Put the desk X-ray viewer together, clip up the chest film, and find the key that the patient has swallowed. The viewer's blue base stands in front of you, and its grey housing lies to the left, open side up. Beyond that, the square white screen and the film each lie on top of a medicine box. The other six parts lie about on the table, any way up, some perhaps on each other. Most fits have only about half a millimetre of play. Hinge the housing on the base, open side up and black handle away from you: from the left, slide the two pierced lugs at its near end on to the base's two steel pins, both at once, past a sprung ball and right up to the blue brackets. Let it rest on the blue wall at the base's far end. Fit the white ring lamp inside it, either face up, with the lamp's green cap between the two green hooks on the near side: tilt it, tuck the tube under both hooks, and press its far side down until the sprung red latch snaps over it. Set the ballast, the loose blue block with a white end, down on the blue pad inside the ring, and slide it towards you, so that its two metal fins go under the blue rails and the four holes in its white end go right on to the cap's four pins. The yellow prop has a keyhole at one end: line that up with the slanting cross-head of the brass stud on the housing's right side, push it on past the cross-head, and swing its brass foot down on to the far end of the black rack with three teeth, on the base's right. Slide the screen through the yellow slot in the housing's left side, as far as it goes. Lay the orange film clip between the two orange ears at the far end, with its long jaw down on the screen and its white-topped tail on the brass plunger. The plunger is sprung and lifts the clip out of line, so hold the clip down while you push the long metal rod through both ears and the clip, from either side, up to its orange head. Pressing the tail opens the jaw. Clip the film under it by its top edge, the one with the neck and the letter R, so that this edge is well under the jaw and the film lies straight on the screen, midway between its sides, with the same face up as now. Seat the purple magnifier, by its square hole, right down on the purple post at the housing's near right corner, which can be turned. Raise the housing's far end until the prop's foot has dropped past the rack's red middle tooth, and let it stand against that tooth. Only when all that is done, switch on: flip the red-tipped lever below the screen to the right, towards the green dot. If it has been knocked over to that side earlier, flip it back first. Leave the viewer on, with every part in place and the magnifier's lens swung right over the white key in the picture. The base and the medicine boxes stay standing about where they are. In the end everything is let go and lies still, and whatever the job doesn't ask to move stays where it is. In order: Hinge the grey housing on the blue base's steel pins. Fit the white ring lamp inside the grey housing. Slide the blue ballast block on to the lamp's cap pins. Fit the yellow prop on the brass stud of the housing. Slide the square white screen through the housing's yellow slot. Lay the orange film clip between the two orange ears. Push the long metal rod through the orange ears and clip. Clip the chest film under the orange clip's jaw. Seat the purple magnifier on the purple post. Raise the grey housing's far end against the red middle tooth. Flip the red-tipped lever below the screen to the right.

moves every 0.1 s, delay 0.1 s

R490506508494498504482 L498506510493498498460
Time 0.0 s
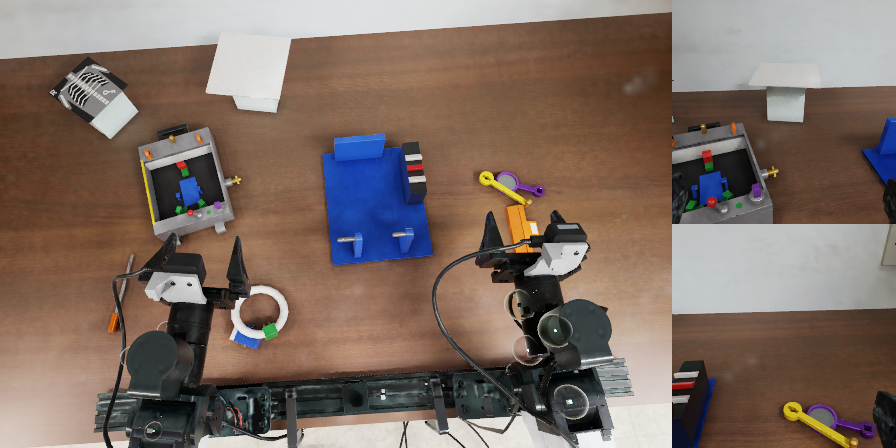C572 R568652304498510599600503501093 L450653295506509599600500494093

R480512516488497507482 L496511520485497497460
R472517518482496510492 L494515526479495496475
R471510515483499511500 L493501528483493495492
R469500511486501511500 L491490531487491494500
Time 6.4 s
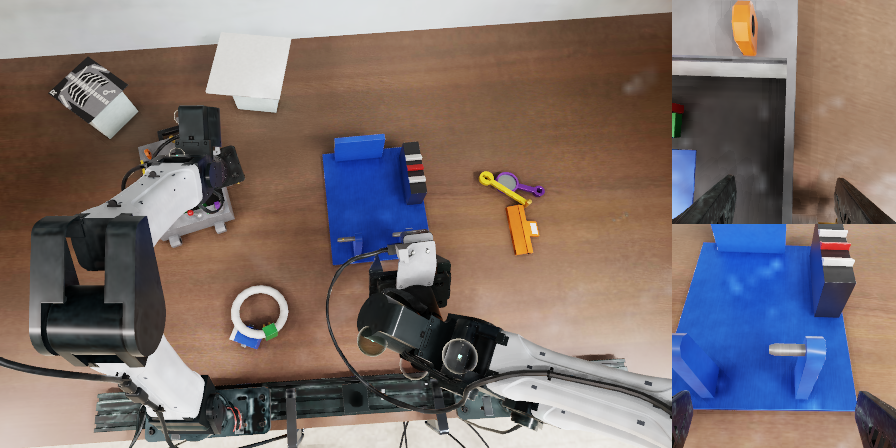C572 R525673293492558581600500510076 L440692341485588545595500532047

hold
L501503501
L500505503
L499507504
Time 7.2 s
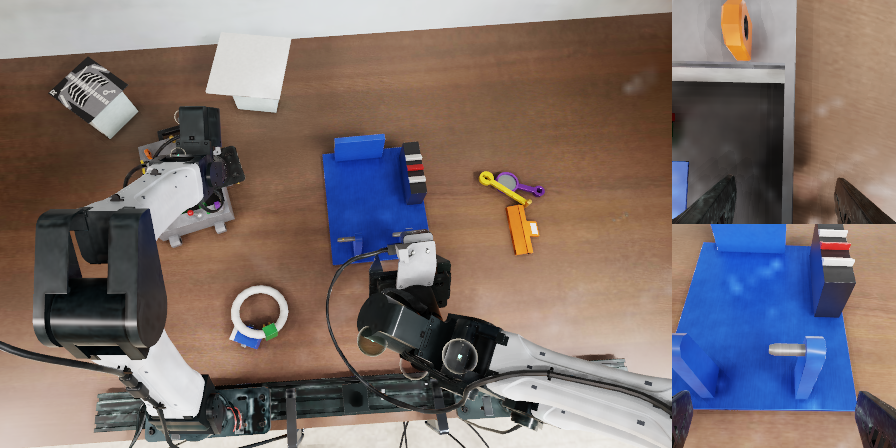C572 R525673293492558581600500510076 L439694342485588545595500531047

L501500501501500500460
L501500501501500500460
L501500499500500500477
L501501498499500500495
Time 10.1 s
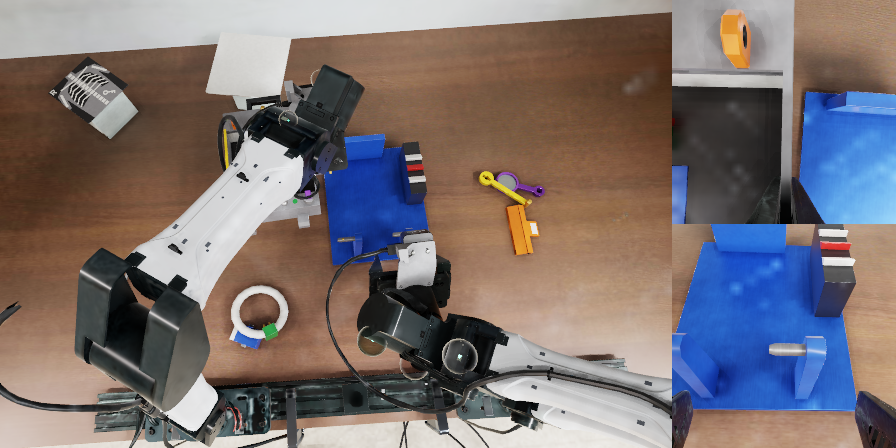C572 R525673293492558581600500510076 L487664335493588546599500515004

L525482504509498502496
L527484504509498502496
L533485505509498502496
L525485503508499502496
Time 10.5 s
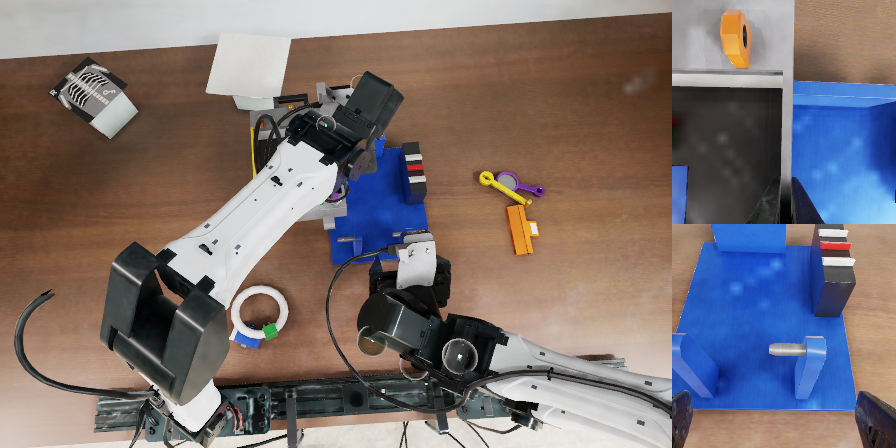C572 R525673293492558581600500510076 L501663334496587549599499511004

L525488503509499501496
L526490503510499502496
L524490506510498502496
L522497505509498501496
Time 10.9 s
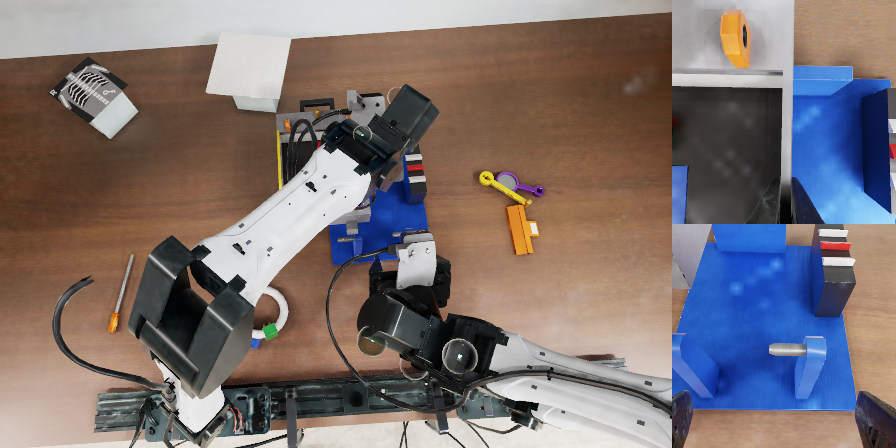C572 R525673293492558581600500510076 L511665332497587550600499507004

L514499506509497500496
L506498507508496501496
L501501504507496503496
L500504502506497503496
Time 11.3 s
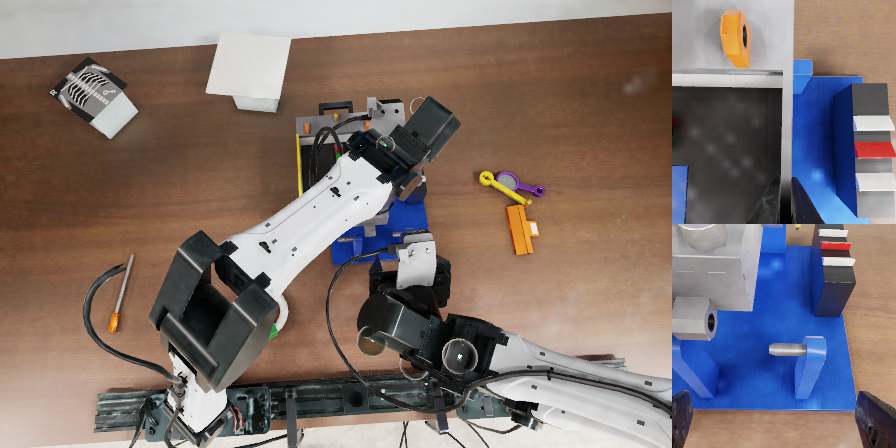C572 R525673293492558581600500510076 L517668333500585552600497506004

L499505501506497503496
L496507499504497504496
L495505499504497505496
L497503499504497505496
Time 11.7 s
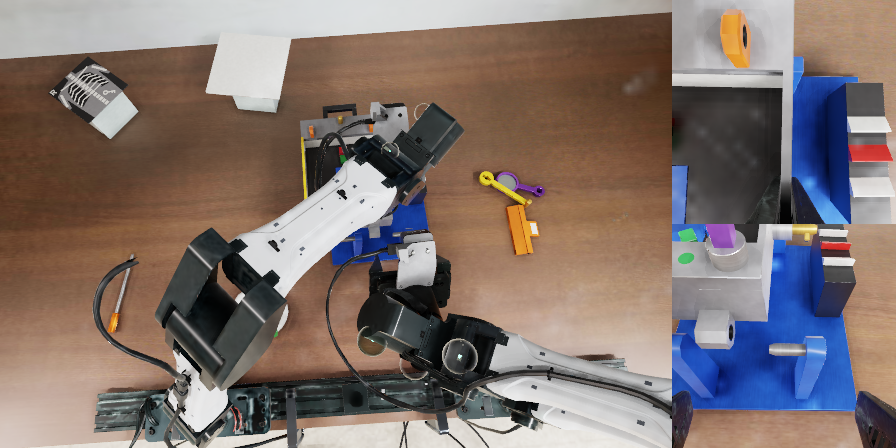C572 R525673293492558581600500510076 L519670333500585553600496507004

L499501498505497504496
L501500498505498504496
L501500499505497504496
L498499500505497504496
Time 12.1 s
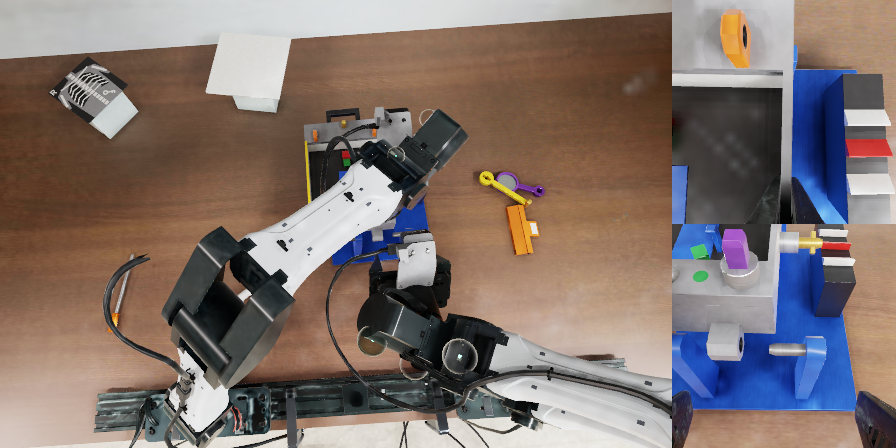C572 R525673293492558581600500510076 L521672332500585553600496507004

L496497501505497504496
L496494502505497503496
L496494501505498503496
L496494501505498503496
L496494501505498503496
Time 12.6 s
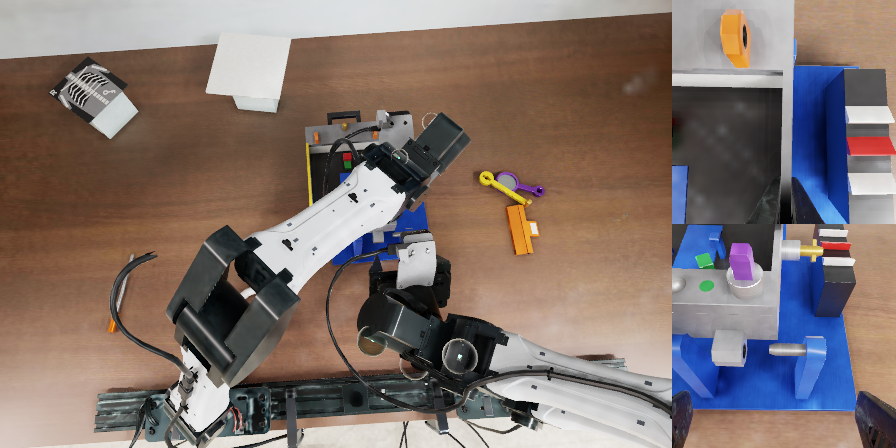C572 R525673293492558581600500510076 L521673332499585553600497507004

L495495501505498503496
L495495501504498502496
L495495501502498501496
L497494501
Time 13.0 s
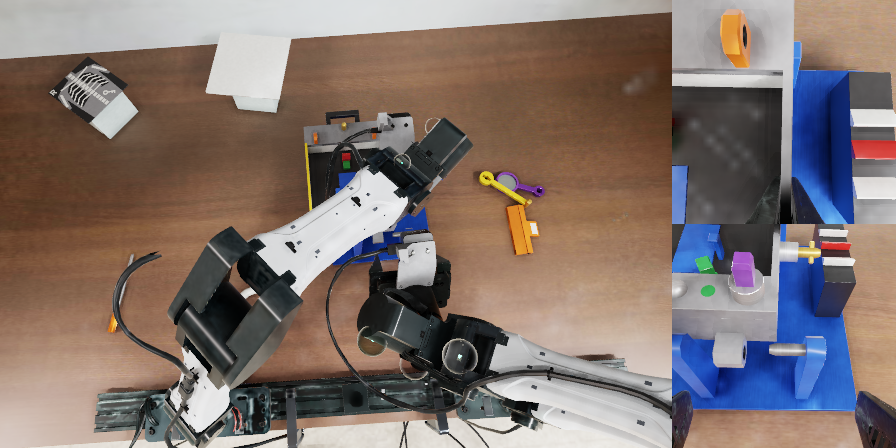C572 R525673293492558581600500510076 L520674332496583556600499509004

L499494501
L500494500
L500494500
L500494500
L501494501
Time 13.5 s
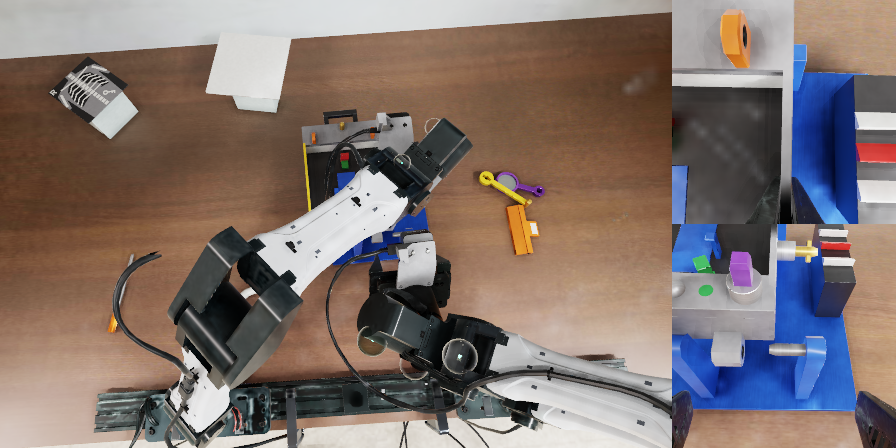C572 R525673293492558581600500510076 L520674332495583556600500509004

L501494501
L501494501
L501494501
L501494501
L501496501
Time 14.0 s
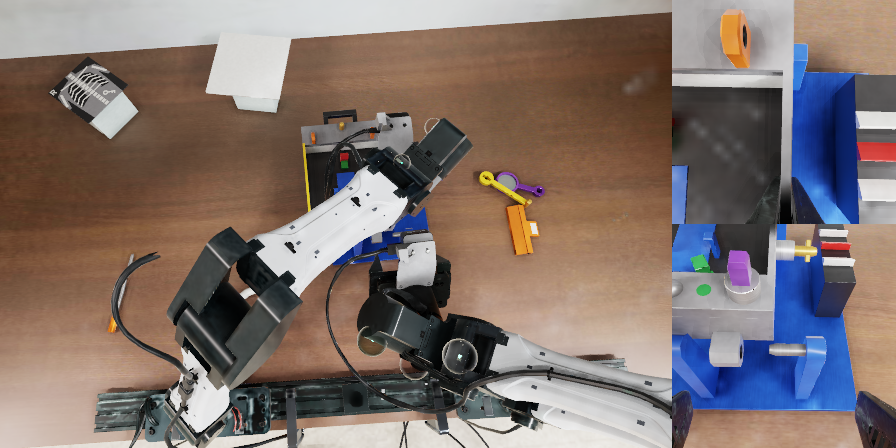C572 R525673293492558581600500510076 L519673332495583556600500509004

L501497501
L501499501
L501499501
hold
L502499501
L504500501
L506501501499501500496
L507501502
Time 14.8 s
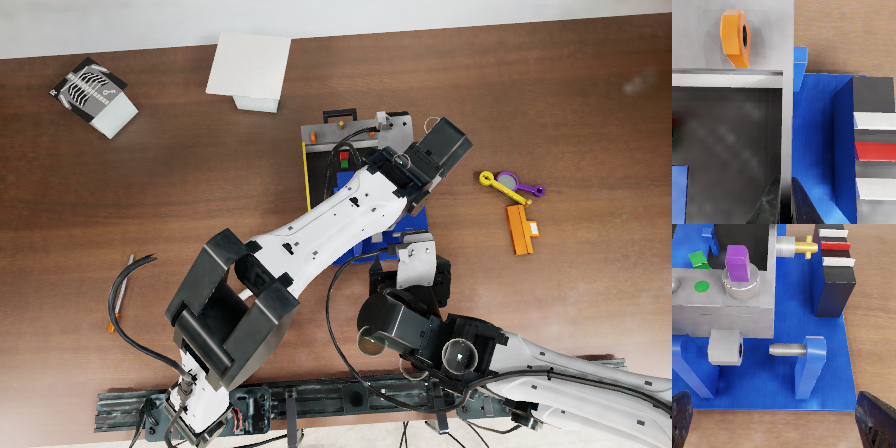C572 R525673293492558581600500510076 L519672332495583556600500509004

L509503503498500499496
L508506502
L506511500
L504515499497501501496
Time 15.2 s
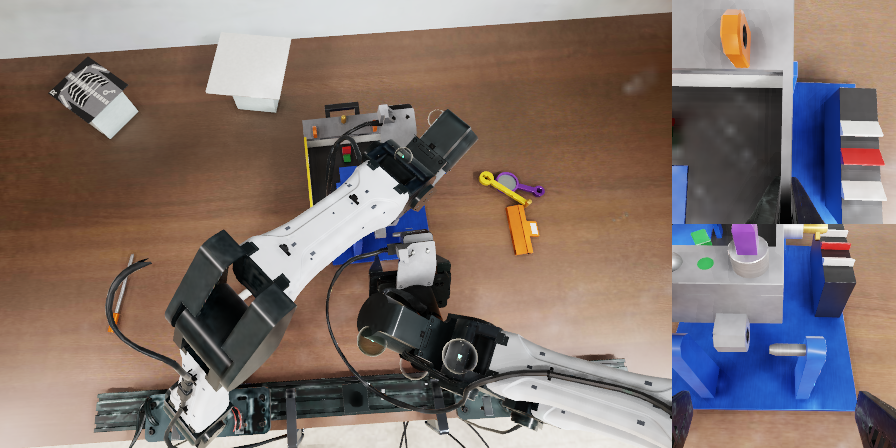C572 R525673293492558581600500510076 L521669333496582557599498510004

L504516498497501502496
L504516498497501502496
L504516498497501502496
L503516499497501502496
L503514499497501502496
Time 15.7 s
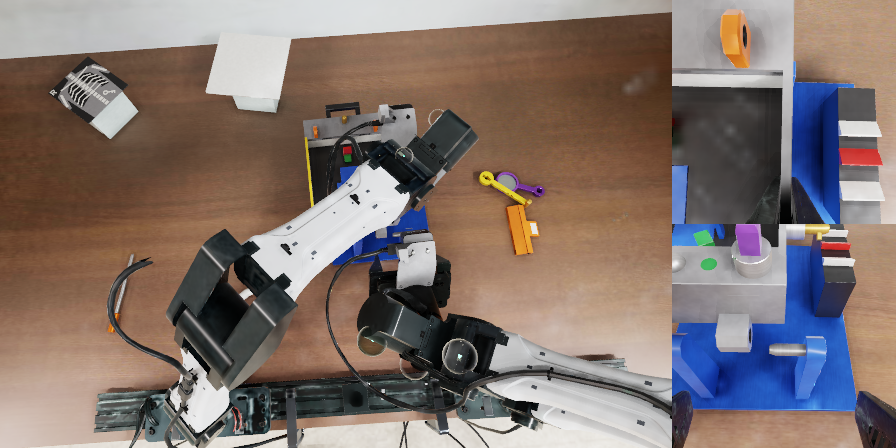C572 R525673293492558581600500510076 L521669333496582557599498510004

L502509499
L502502500
L501498500
hold
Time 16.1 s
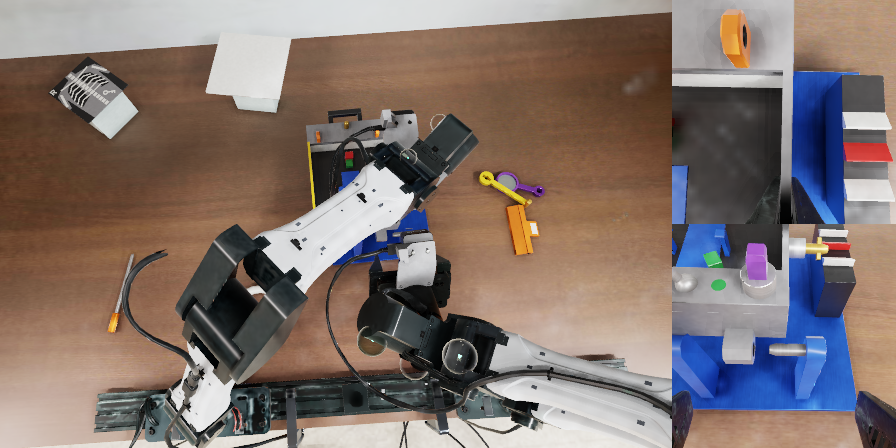C572 R525673293492558581600500510076 L522673332495584555600499509004

hold
hold
L501500500
L504501500
L506501501
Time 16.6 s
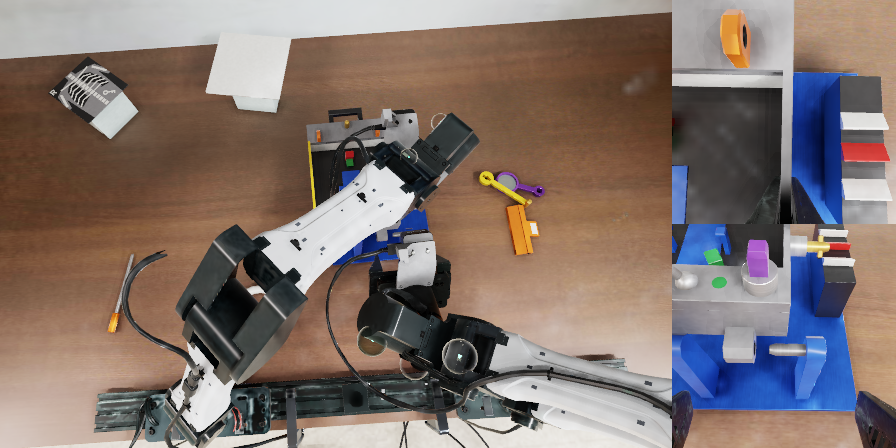C572 R525673293492558581600500510076 L522673332495584555600500509004

L507502501
L505501501
L502500501
hold
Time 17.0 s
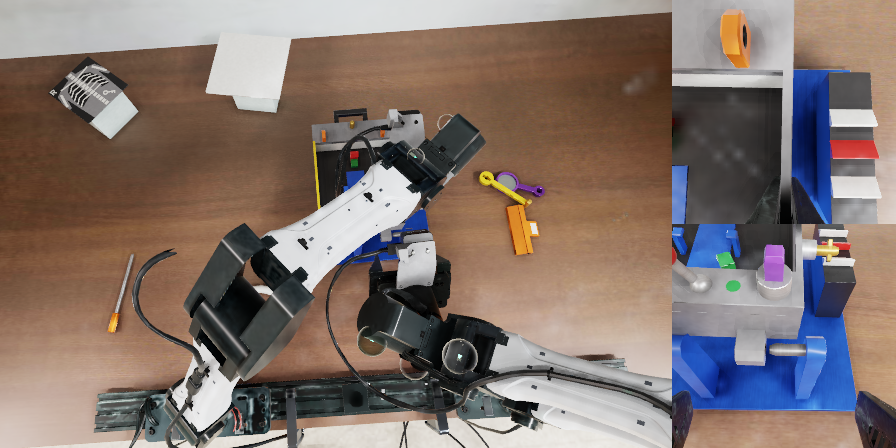C572 R525673293492558581600500510076 L524673332496584554600500508004

hold
hold
R500504507500500500495
R499508513500500500495
R500511515
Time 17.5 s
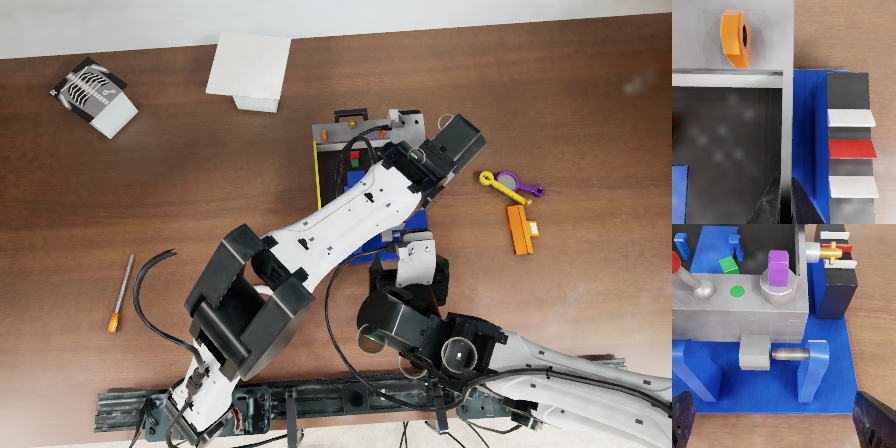C572 R524672295491557582600502509073 L524673332496584554600500508004

R503515512499498496500
R504515508498497496500
R506515503498497495500
R507516501497498495500
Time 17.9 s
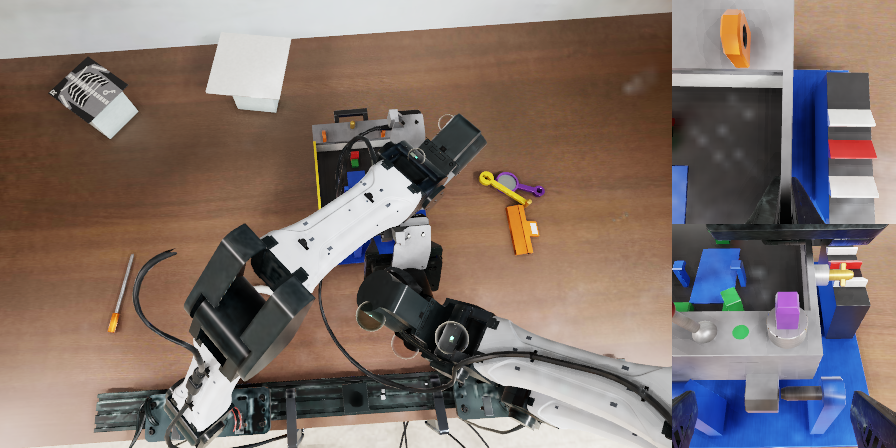C572 R523673300490556582600505509071 L524673332496584554600500508004

R507516501498498495500
R507516503498499496500
R507516503498499496500
R507516503498499496500
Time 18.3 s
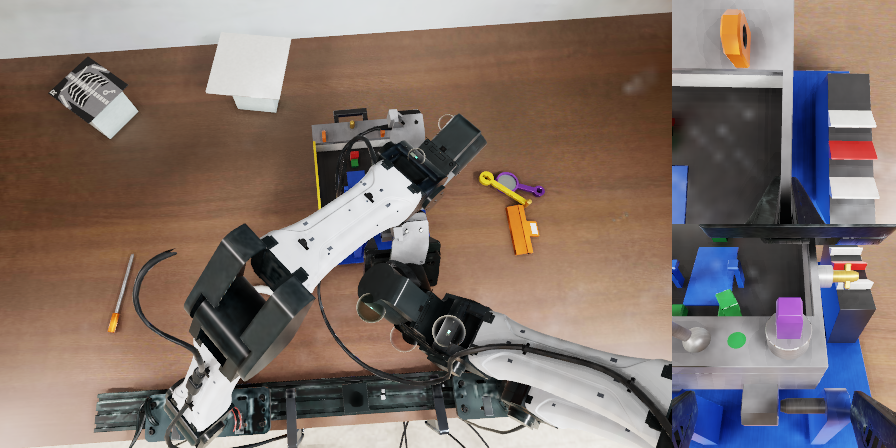C572 R522674303490556583600504509071 L524673332495584555600500509004

R507516499497498496500
R508516496496498496500
R508516496496499497500
R508515496496500497500
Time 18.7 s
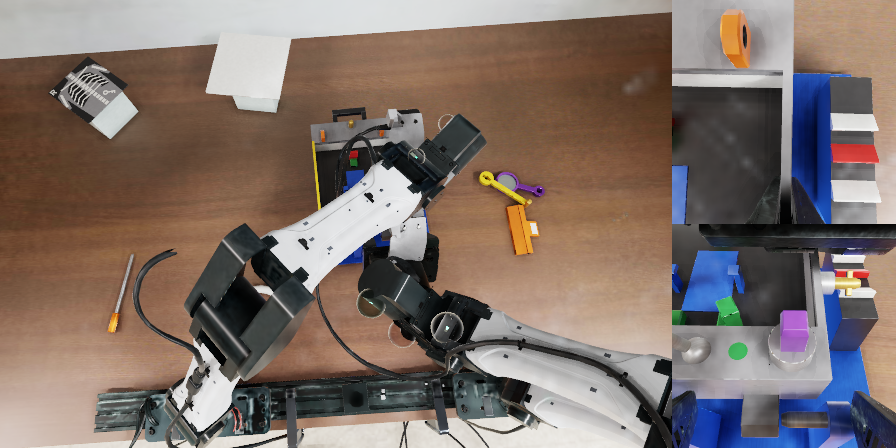C572 R522674304490555583599503510071 L524673333495583555600500510004

R508515496496500498500
R508515496496500498500
R508515496496500498500
R508515496496500498500
R509515496496500498500
R509515496496500498500
R509515496497501498500
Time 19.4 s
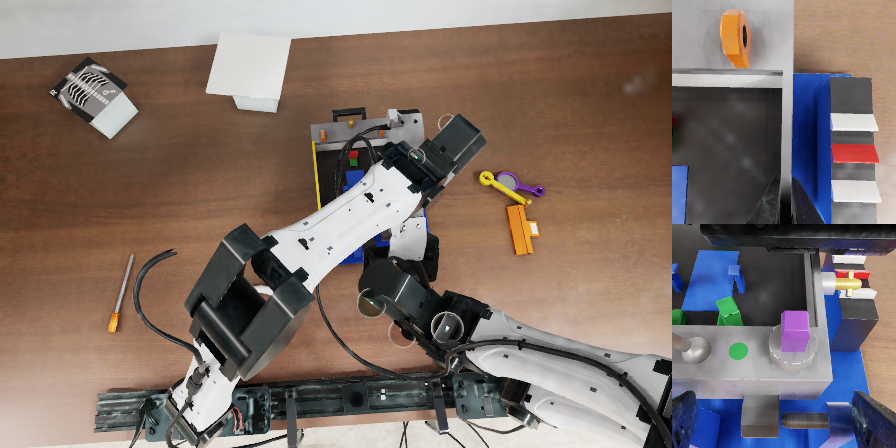C572 R522674304490555583599502511071 L524673333495583555600500510004

R509515496496501498500
R509515496496501498500
R508515496496501498500
R508515496496501498500
R508515496496501498500
R508515496496501498500
R508515496496501498500
R508515496496501498500
R508515496496501498500
R508515496496501498500
R508515496496501498500
R508515496496501498500
R513522494494502497477 L500501500
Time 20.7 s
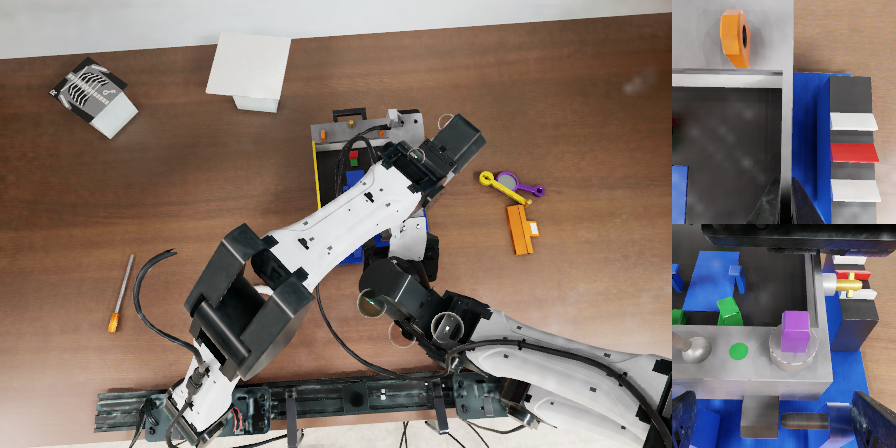C572 R522674304490555583599502511071 L524673332495583555600500509004

R516527492493502497477 L500502500498500500496
R517529491492503497488
R517528491492503497500
R516528491492503498500
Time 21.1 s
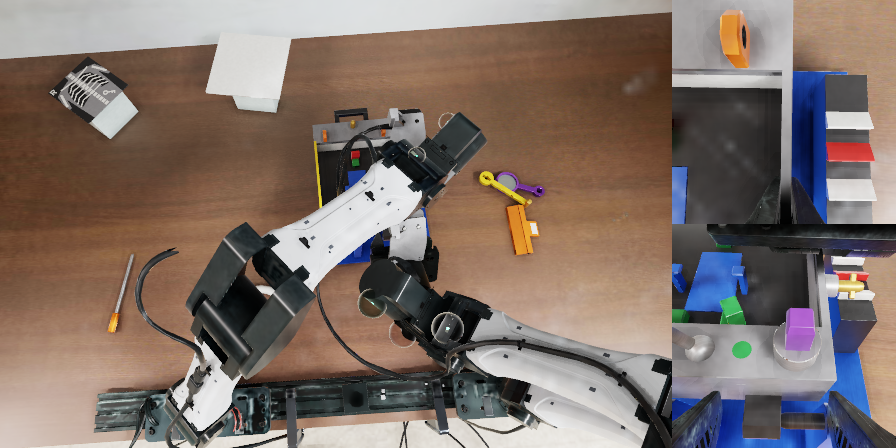C572 R522674304490554583599501511049 L524673333496584554600499509004

R517528491492503498495 L501500499
R519528491492503498495 L504500499
R519528491492503498492 L505500500
R519528491491502498493 L507499500
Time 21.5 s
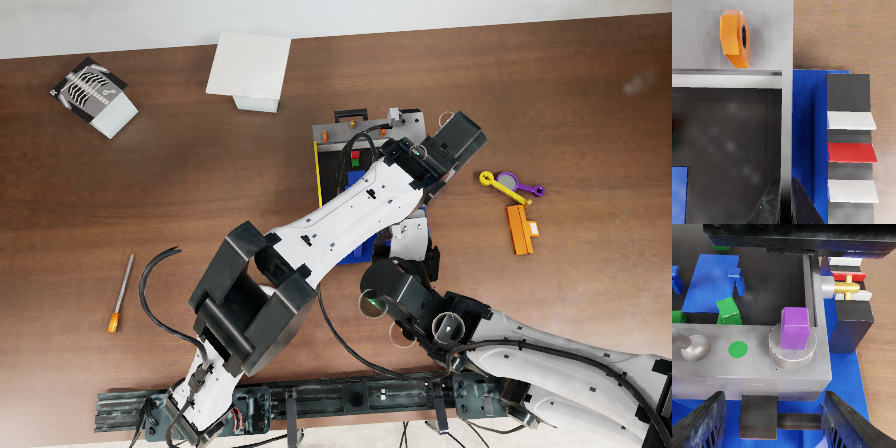C572 R523674304491554584599501511044 L524674333495585553600500509004

R519528491491502497492 L509498500
R519528491491501497494 L512497500
R519528491491501497491 L514496500
R519528490491501496494 L515495500503500498496
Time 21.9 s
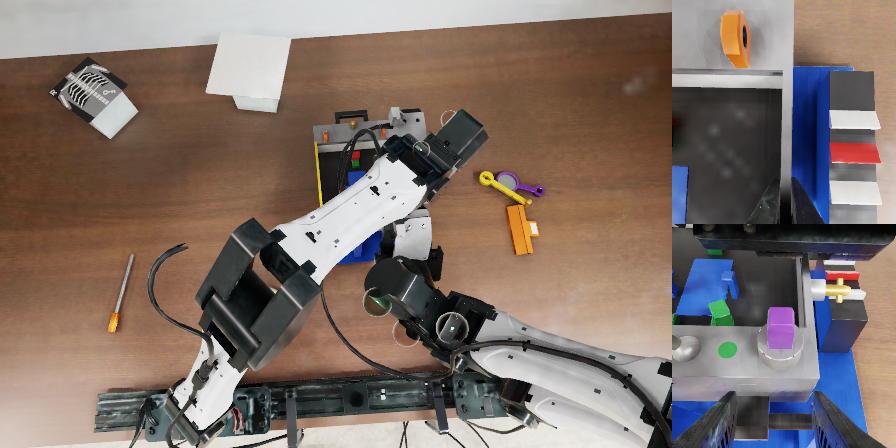C572 R524674304491554584600502510033 L525675333494586551600502509004

R519528490492501496492 L517495500503500498496
R519528490492501496494 L519495500503500497496
R517528489492500496500 L519495499504500497496
R516528489491500495500 L518495499504500497496
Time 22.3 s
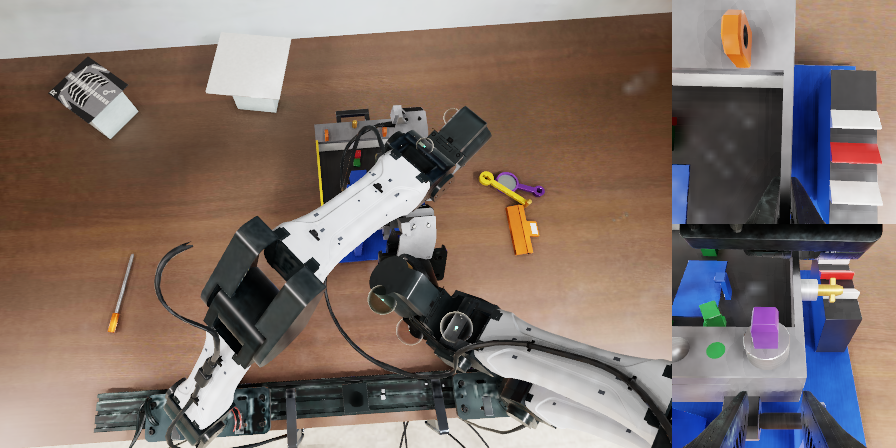C572 R525674305491554584600503509025 L525675333493586551600503509005

R515528488491500495500 L517495498504500497496
R514527489492500495500 L517495498504500497496
R514527489492500495500 L517495498504500497496
R514528489492500495500 L517495498504500497496
R514528489492500495500 L517495498504500497496
R515528488491500495500 L517495498504500497496
R515528488491500494500 L517495498504500497496
R514527489492500495500 L517495498504500497496
R513526487491500495539 L519497500502500497496
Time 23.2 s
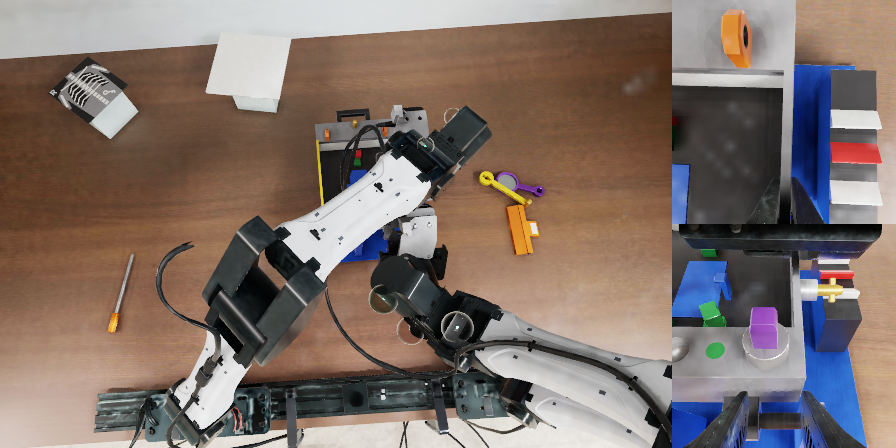C572 R526674305491554584600504508024 L525675333493586550600503509005

R511526486491500495539 L521498501500500498496
R510525486491500495519 L521499501
R502512490496501499500 L519499501501501497520
R498502492 L517499499502501497520
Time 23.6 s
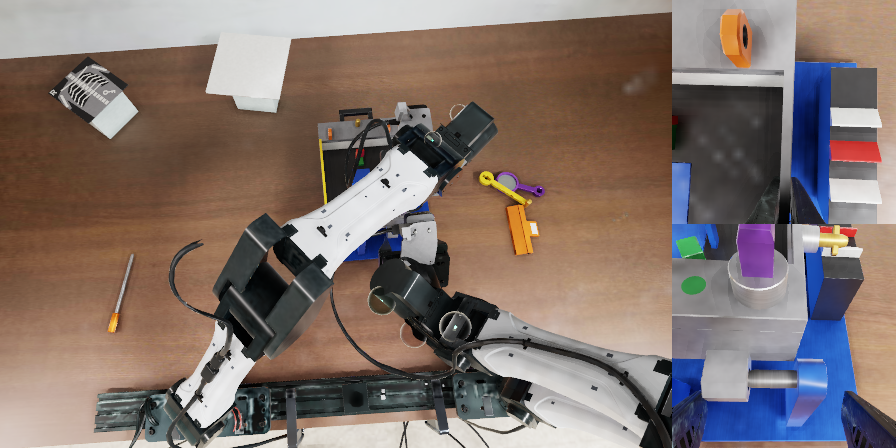C572 R528680302494560579600498509063 L526675334492587549599504510005

R498501494 L514500498502501497514
R498498497 L506505496
R499497499 L506505496
R499497499 L506505496
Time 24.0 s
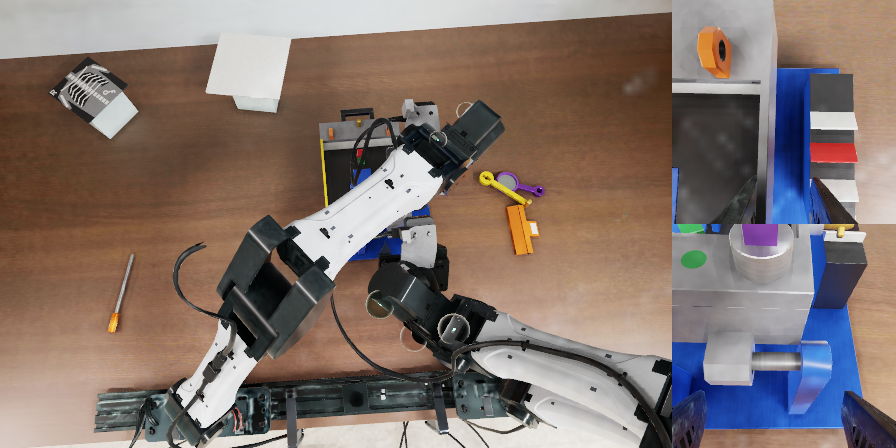C572 R528682301494562578600499508063 L529673335494586551600502509024

R499497499 L505505496
R499497499 L505505496
R500497500 L505505496
R500497501 L505505496
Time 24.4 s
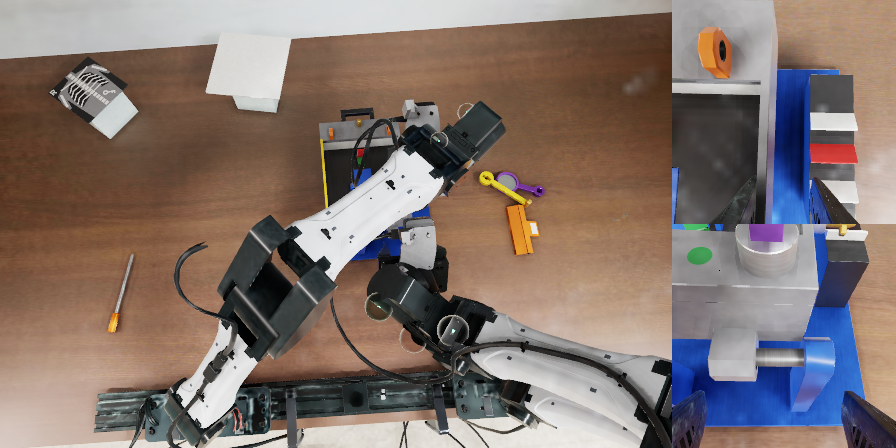C572 R528681300494562578600499508063 L529673335493586551600502509024

R500498501 L505505496
R500498501 L505505496
L505505496
L505505496
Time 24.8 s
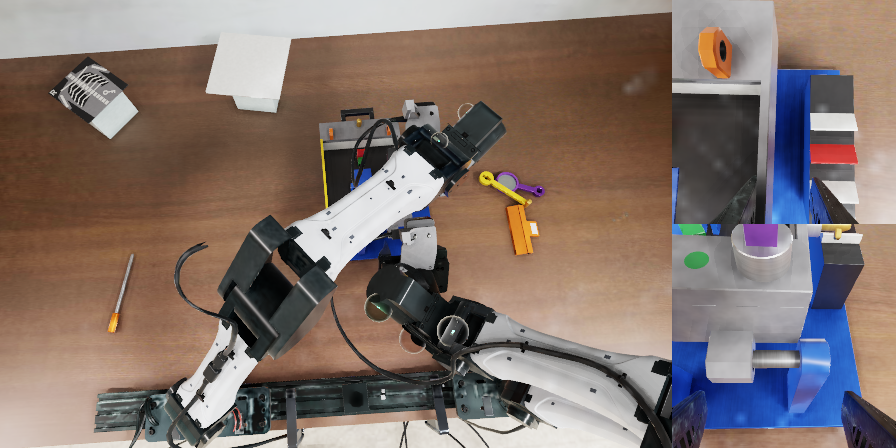C572 R528681300495561579600499507063 L529673335493586551600502509024

L505505496
L505505496
L505505496
L505505496
R500498501 L506491491
R501497502501499500500 L508477486501500497500
R502496503 L509464483502501496500
R502496503501498501500 L509461485503500495500
R502497502 L509454484503500493500
L509450484503500492500
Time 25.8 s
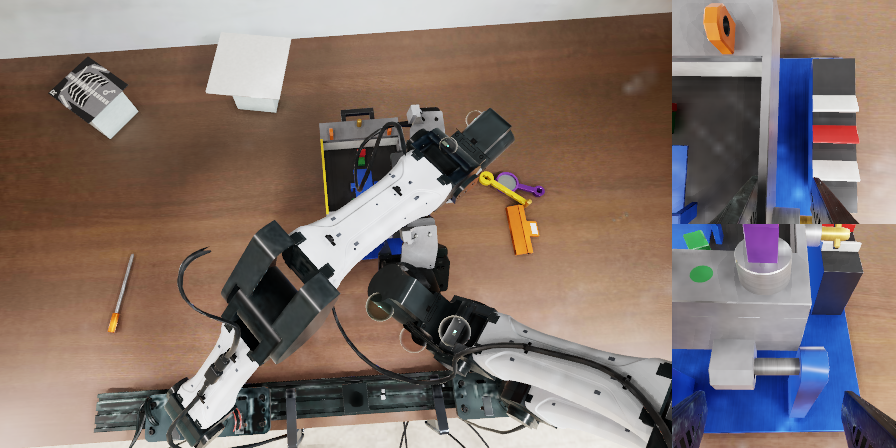C572 R528680301494560579600499508063 L530672332490586551599506509024

R502503499 L509447485504500491500
R502504499 L508449488504500491500
R502504499 L503457491503499492500
R502504498 L493473497501497495500
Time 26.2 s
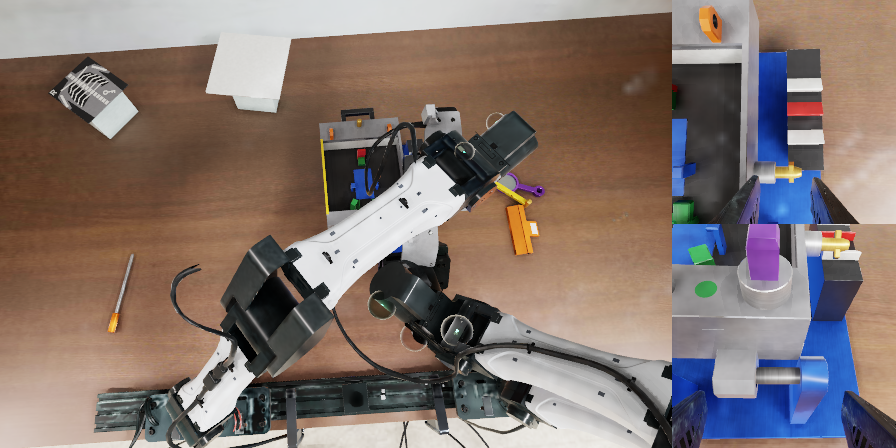C572 R528679301493559580600500508063 L534664327494585552600503506024

R503505497 L488485501500496497500
R503504498 L487490502499496498500
R502502499 L487493502499496499500
L487496502498496500500
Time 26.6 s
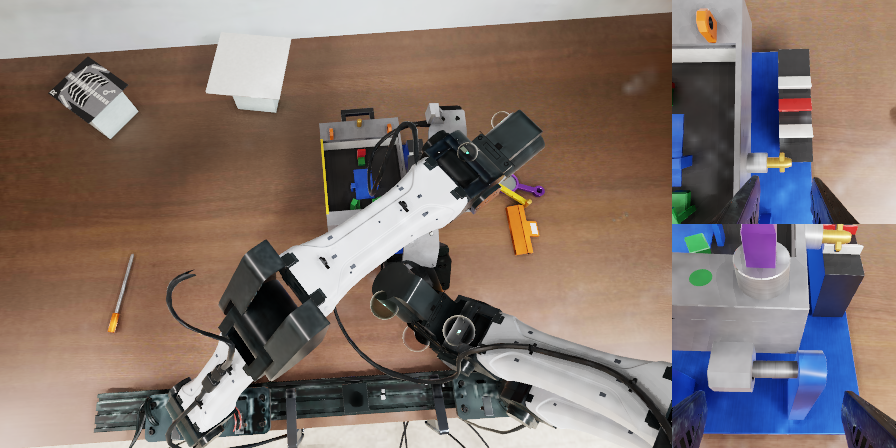C572 R528680301493560579600500509063 L536661326497585552600501505024

L486499502498496500500
L487498502498497500500
L487498502498497500500
L487498503499497500500
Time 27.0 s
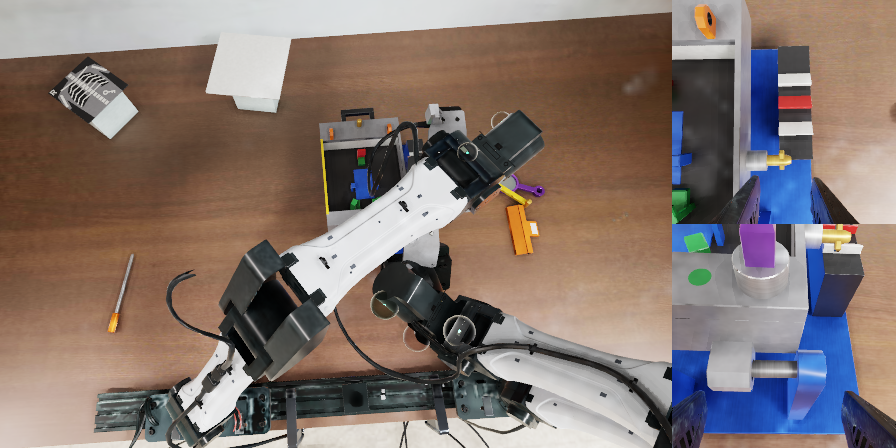C572 R528680301493560579600500509063 L536662325497586551600501505024

L487497503499496500500
L486498503499496501500
L486498502499496501500
L487497503499497501500
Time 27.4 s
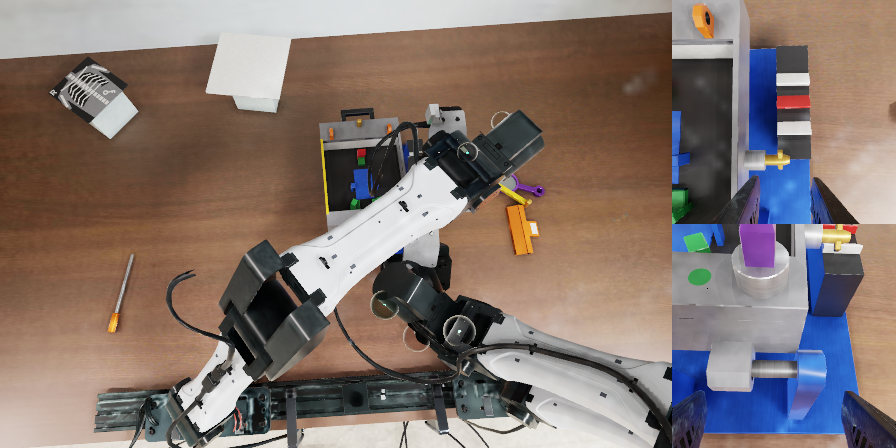C572 R528680301492560579600500509063 L536662325497586551600500505024

L489497503
L492497501
L496497499
L498496498
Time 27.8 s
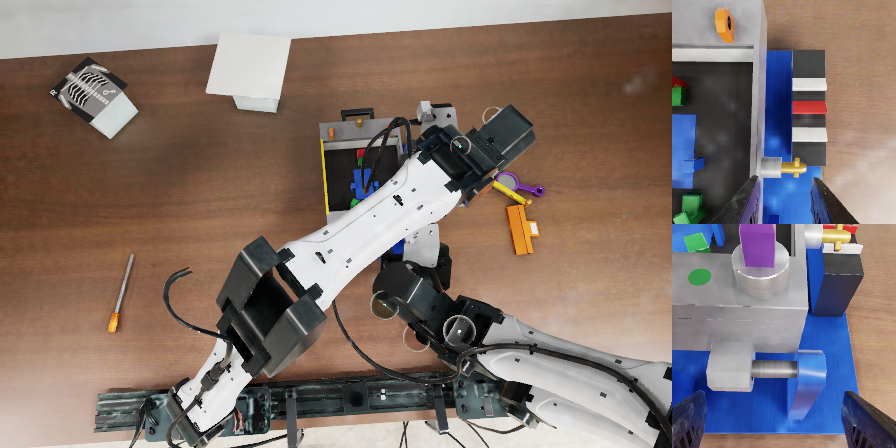C572 R528680301492560579600500509063 L533663326495586550600502508024

L500494499
L500495499
L500498500
hold
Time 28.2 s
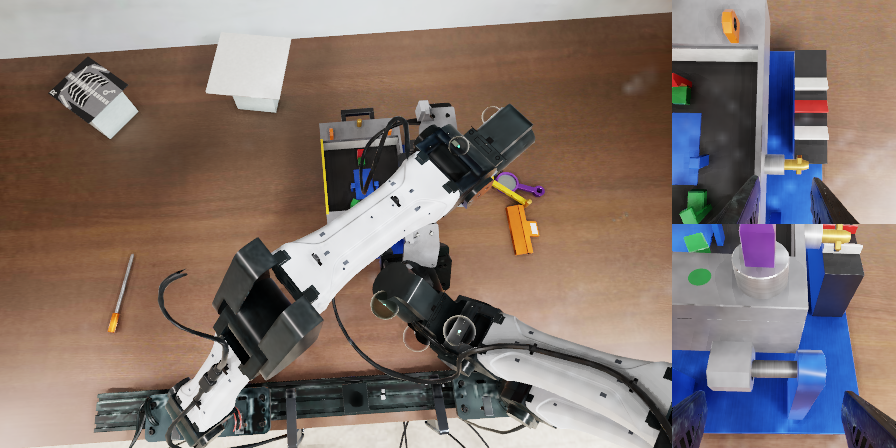C572 R528680301492560579600500509063 L532661326495586550600501508024

hold
hold
R503501500500500500461
R506500501500501500461
R508500501500501499481
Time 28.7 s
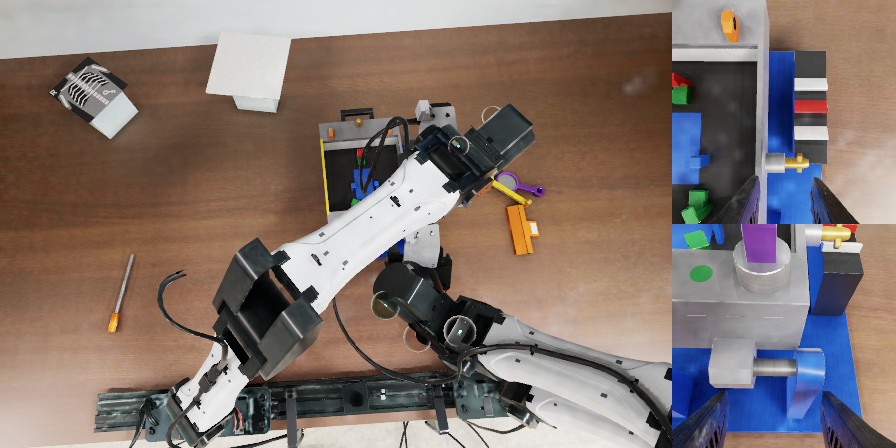C572 R529680301493561579600500509034 L532661326495586551600501508024

R507500502
R505500501
R503501501
hold
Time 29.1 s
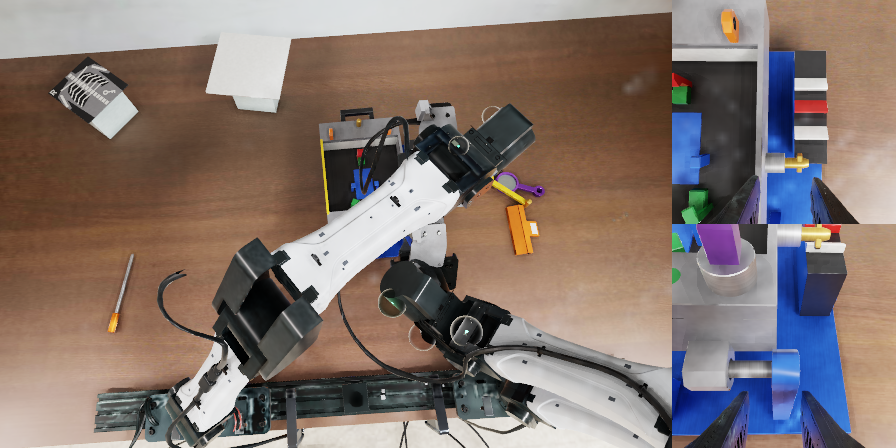C572 R531680301494560580600500508024 L532661326495586551600501508024

hold
hold
hold
hold
